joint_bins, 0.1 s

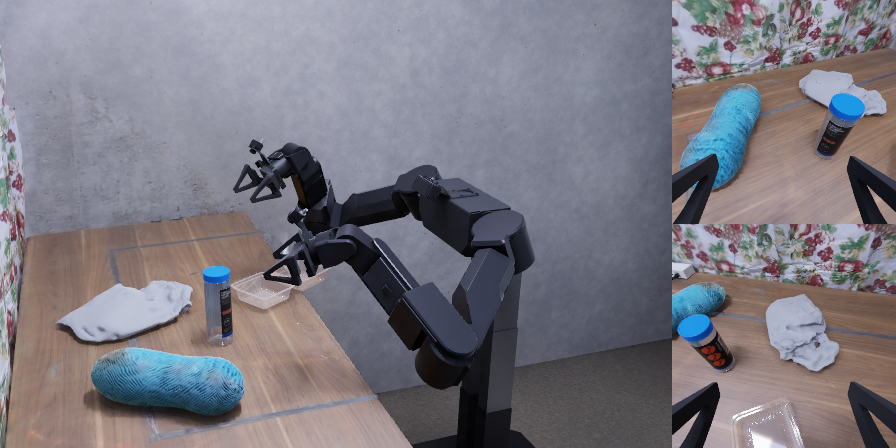R joints -59 46 21 -118 -51 -29 88, 593 -277 296, 85 18 -49, 21 -98 0, 99. L joints 68 -40 -50 118 62 39 -58, 627 126 262, 83 -43 -35, -44 -90 4, 99. Torso joints 100. Base. Camera 992 1547 888, -31 -89 -34, -94 33 0

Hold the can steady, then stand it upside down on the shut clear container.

128 128 128 128 128 128 128 253 132 131 114 126 137 132 149 253 128 128 128 128
